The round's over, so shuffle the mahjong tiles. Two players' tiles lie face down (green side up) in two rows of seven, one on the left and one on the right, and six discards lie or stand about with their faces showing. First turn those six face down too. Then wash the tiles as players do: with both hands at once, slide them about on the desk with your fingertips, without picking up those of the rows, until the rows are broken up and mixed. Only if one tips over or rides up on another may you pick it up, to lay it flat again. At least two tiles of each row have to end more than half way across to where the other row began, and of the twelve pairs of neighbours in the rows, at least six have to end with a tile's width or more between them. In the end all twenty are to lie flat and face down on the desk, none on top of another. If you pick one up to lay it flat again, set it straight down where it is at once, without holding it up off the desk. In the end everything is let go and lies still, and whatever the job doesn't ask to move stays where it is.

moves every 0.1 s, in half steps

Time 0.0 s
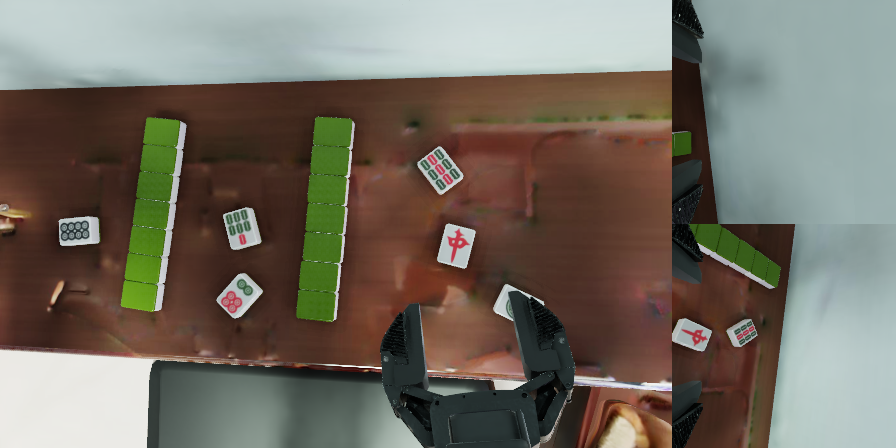C579 R506644243489560579599500514083e519572114 L394610271513558581599499485082e370597151

R500508504502508500471 L496522494502496500482
R500516508504516500471 L491544486506492500482
R494524508504516502475e509512510 L494574472502494500485e459438410
R494528508504512502487e527514515 L496584468500494500492e466442428
R494528508502508500500 L492580468498494500500
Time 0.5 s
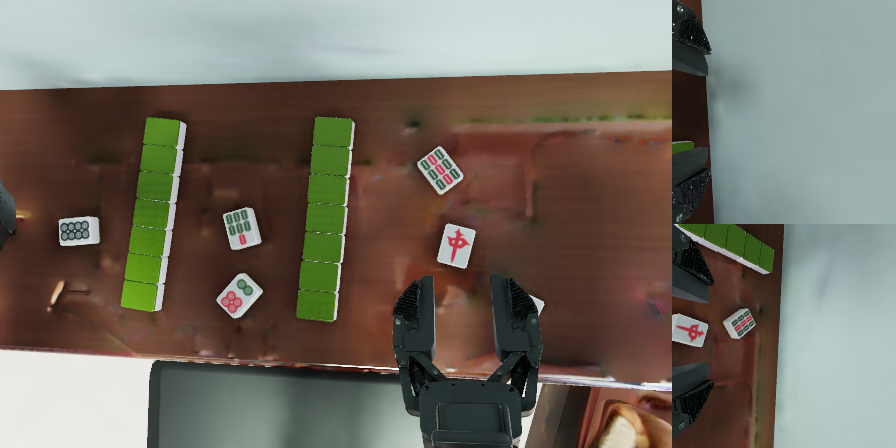C579 R507648245498557582600499502054e519575116 L391621269507553585600500492065e364588136

R494528508502510502500 L492578468498494500500
R497524510504514502500e513520517 L491576472502494500500
R498526508502512500500e527518521 L495576474502496498500
R495528510502508500500 L493574474502494498500
R495528510504512500500 L491574474502492500500
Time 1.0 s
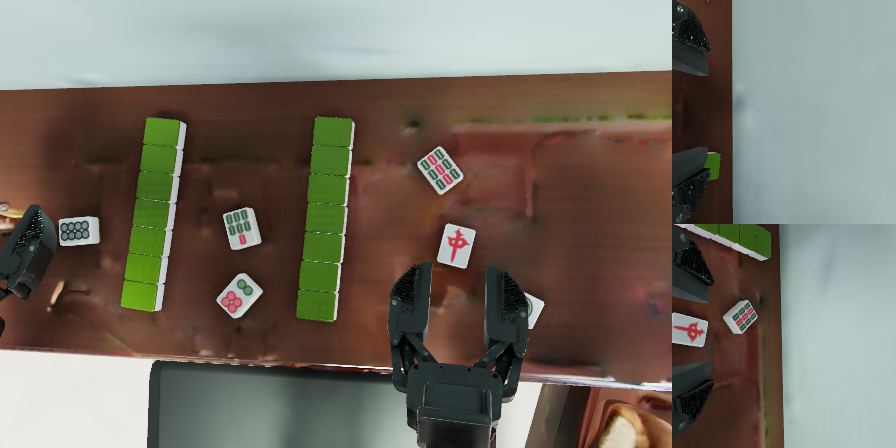C579 R507654248507554584600499492054e520580120 L388639264502550587600500497064e366583129

R496526508502512500500e509522522 L493574474500494500500e504496494
R494526508502512502500e523522527 L493570474502494500500e500500500
R497522510504510500500 L491564478502494500500
R492524506502508500500 L493558480502496500500
R496518506502506500500e519516523 L495544488
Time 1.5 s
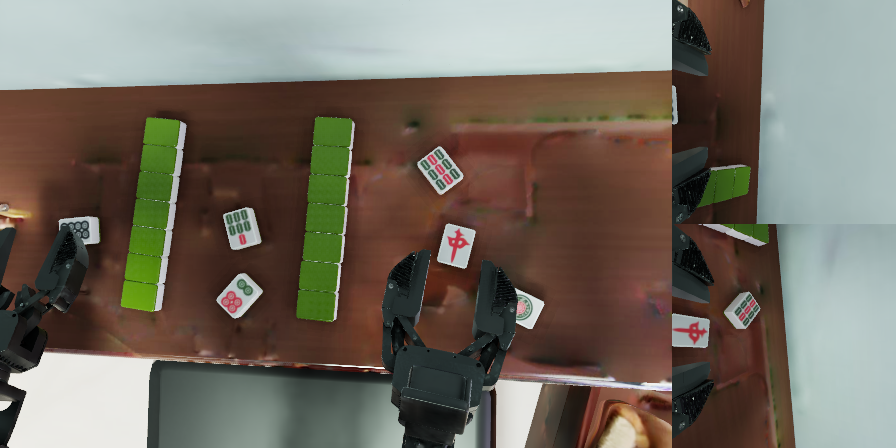C579 R506660250516552584598500481054e519584124 L386654259498548588600500502064e368583128

R498514506502506500500e533514526 L495536490502496500500
R496510504502504498500 L498528492e493506510
R494510502500504500500 L500522492502496500500e487504511
R498508502500506500500e519508517 L498518494
R500506502e527508521 L500516496
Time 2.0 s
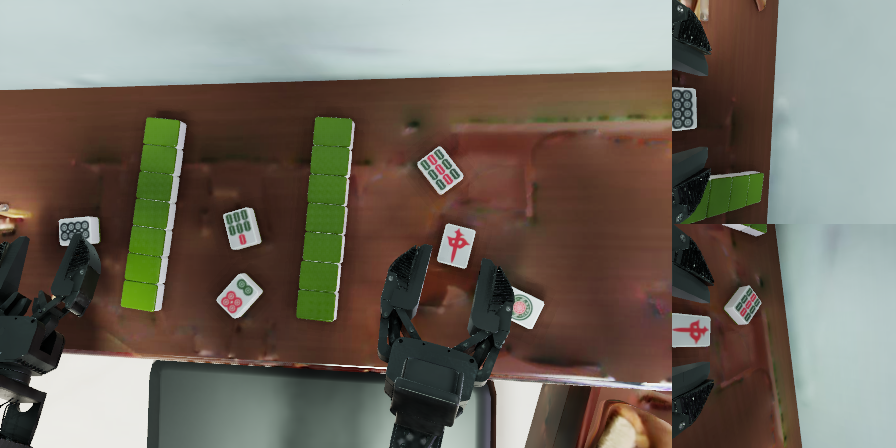C579 R506662251521551583597500476054e524587129 L385660257496546589600500505064e368585130

R496506504502500500500 L498514498500498500500
R496506502502502500500 L500512498
R498506500500504500500 L500512496502498500500e490504509
R498504500e519506515 L498510496e486502509
Re523504515 L500508498
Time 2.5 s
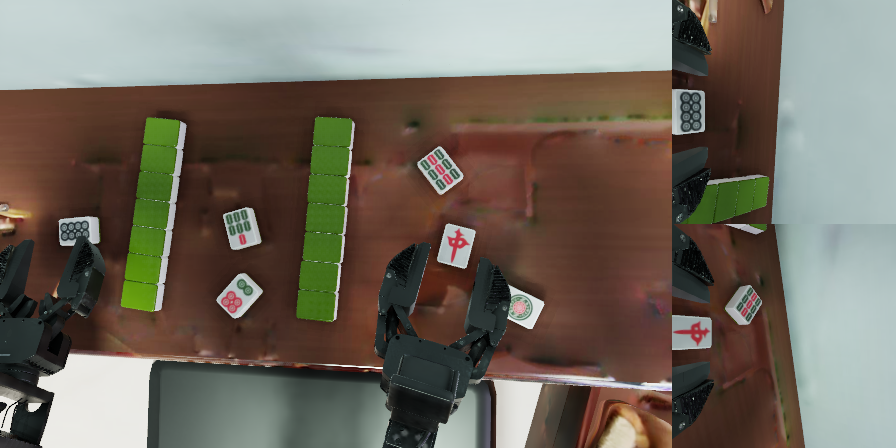C579 R506663251522551583597500474054e526588131 L384663256495545589600500506064e367585131

hold
hold
hold
hold
R502518504 L500516506
R502532508 L501528510500498500500
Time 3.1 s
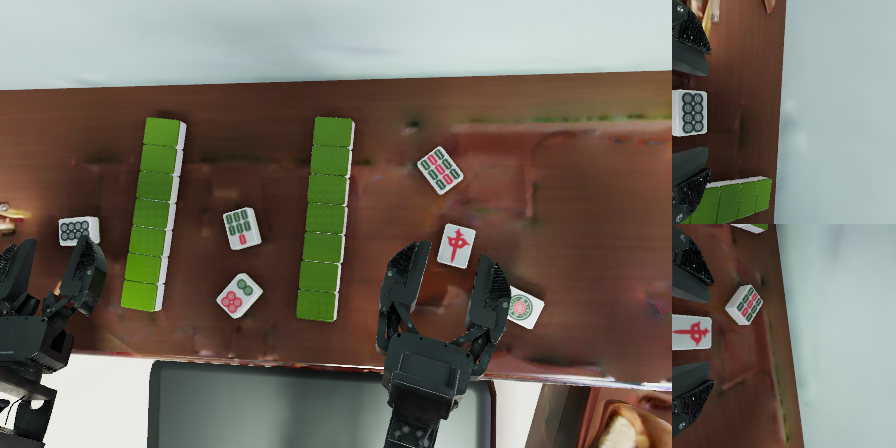C579 R506665252522551583597500475054e527589133 L384665257494546589600500507064e368586132

R500534506 L503530512
R500528506 L503524512
R500522504500502500500e511510521 L503518510500498500500
R500518504e515510523 L502514508e491508519
R496512504 L502510504e485506517
